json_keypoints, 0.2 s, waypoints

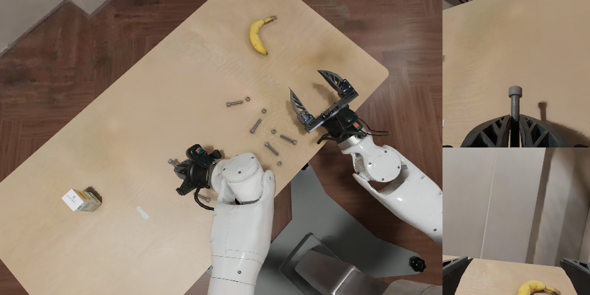R 504 -234 182, 99 -9 11, -10 -98 16, 79. L 589 133 78, 63 32 -71, 10 -94 -33, 7. Camera 409 138 892, 17 -15 -97, -69 -73 -1
{"right": {"points": [384.7, -223.2, 169.7, 508.7, -185.0, 174.4, 498.5, -282.3, 190.6]}, "left": {"points": [512.9, 95.2, 163.3, 590.0, 120.4, 73.9, 587.2, 145.5, 82.6]}}

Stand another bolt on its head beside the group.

{"left": {"points": [493.8, 91.9, 188.8, 569.2, 117.3, 98.5, 573.9, 133.6, 109.2]}}
